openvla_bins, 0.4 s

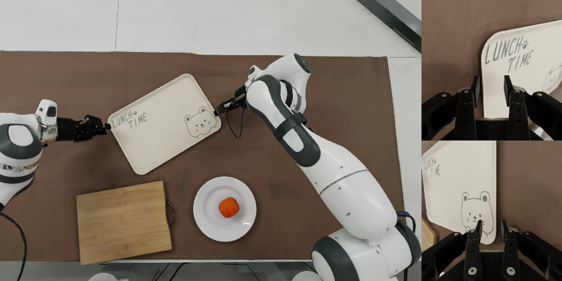R 35 -108 862, -62 29 73, 66 -30 69, 36. L -385 -40 833, 59 -4 81, 69 -50 -53, 35. Camera 872, 2 -16 -99

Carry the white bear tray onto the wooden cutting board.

128 128 128 128 128 128 105 128 128 128 128 128 128 100
